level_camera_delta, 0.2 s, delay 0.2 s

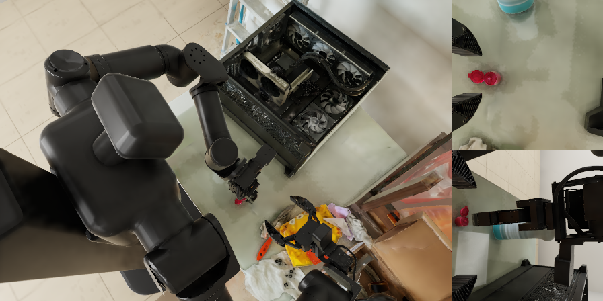R 156 993 157, -64 34 69, 73 1 68, 105. L 55 1081 222, 0 100 0, 77 0 -63, 51. Camera 1170, 0 94 33, 100 0 0

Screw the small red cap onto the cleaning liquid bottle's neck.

R500500500 L505540497500499501499
